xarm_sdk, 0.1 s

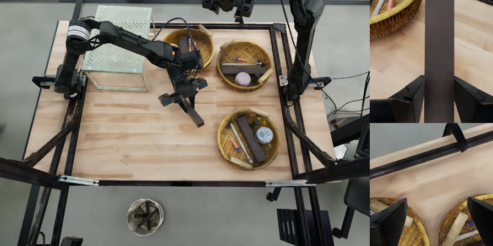R 281 -178 169, 32 -13 -94, -30 -95 3, 63. L -94 -27 69, -64 -34 -69, -48 88 2, 27. Camera -438 -11 854, 34 0 -94, 0 -100 0
right.set_servo_cartesian([280.8, -178.0, 168.8, 178.4, -20.0, -17.0])
right.set_gripper_position(662)
left.set_servo_cartesian([-94.4, -27.4, 69.1, 178.3, -46.3, -149.8])
left.set_gripper_position(286)

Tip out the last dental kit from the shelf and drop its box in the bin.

right.set_servo_cartesian([281.0, -178.0, 168.9, 178.3, -20.0, -17.0])
right.set_gripper_position(663)
left.set_servo_cartesian([-86.1, -22.5, 75.4, 177.7, -52.4, -149.4])
left.set_gripper_position(236)
